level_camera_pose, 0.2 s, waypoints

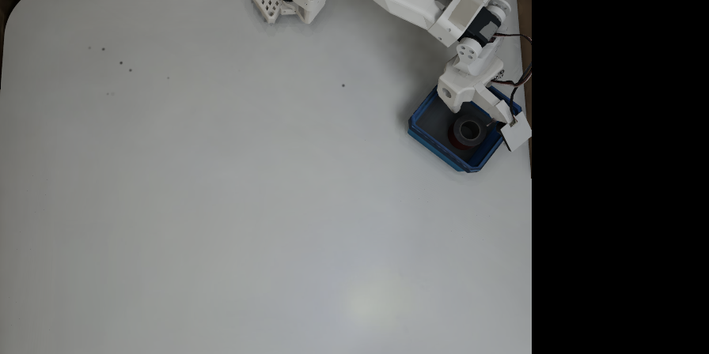R 254 644 222, 21 96 -16, -78 7 -62, 21. Camera 713, -1 98 18, 100 1 0
R563661305521596484422507438021

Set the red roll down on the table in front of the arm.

R565661305522596483433502426022
